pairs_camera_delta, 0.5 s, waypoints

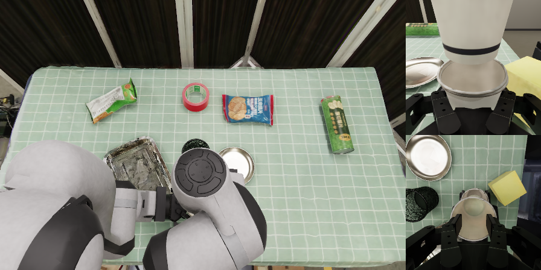R -11 165 644, -2 36 93, 0 93 -36, 38. L -1 226 794, 95 11 30, 1 93 -37, 59. Camera 870, 1 -37 -93

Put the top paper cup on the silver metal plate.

R: position x=+37 y=-39 z=+16 rotation rx=-0.1 ry=-0.1 rz=+0.0 grip=+1 | L: position x=+0 y=+0 z=+0 grip=-1
